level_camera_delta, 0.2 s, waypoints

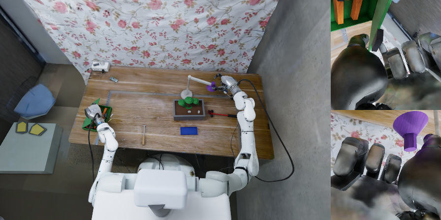R 321 1115 768, -64 67 38, -31 24 -92, 64, tips 24 -123 249, 23 -201 249, 29 -143 144, 51 -139 138, 63 -148 117. L -498 1224 629, -39 85 36, -62 -53 58, 26, tips -43 151 228, -42 188 228, -14 157 133, 6 159 130, 24 168 117. Camera 1392, -1 89 46, 100 1 0

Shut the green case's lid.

R500500500500500500499t500500500i500500500l500500500 L520528495506500506499
